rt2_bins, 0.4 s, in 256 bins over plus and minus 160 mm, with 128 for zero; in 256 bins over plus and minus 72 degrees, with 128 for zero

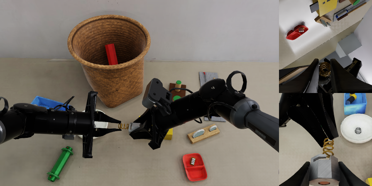R 294 -14 188, -1 78 -62, 95 -18 -24, 33. L 306 43 181, 22 -86 -47, 88 -4 48, 14. Camera -15 -27 723, 63 1 -78, 2 -100 0

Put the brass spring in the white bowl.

0 128 128 128 128 128 128 255 132 147 109 152 113 104 235
